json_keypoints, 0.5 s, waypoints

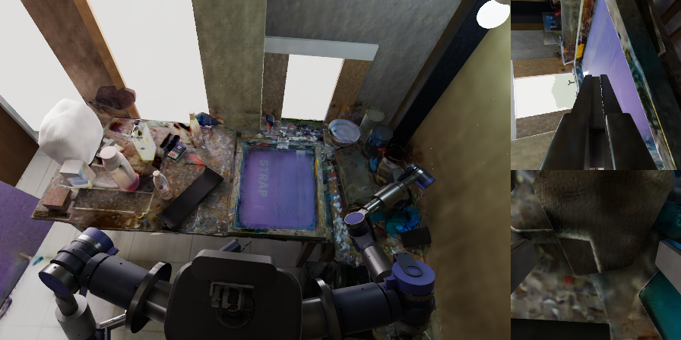R 593 -667 40, 7 -11 -99, -99 -11 -5, 82. L 272 6 135, 72 -62 -31, -23 20 -95, 0. Camera -150 -40 1371, 53 4 -85, 10 -100 2
{"right": {"points": [585.4, -653.5, 159.2, 643.9, -660.9, 42.8, 542.5, -672.5, 37.4]}, "left": {"points": [185.3, 79.7, 172.6, 269.7, 7.7, 125.9, 274.4, 3.6, 144.9]}}

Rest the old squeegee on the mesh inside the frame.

{"right": {"points": [583.5, -654.6, 142.3, 642.3, -661.3, 26.1, 541.0, -672.8, 20.3]}, "left": {"points": [185.1, 80.5, 168.8, 269.3, 8.6, 121.6, 274.1, 4.5, 140.6]}}
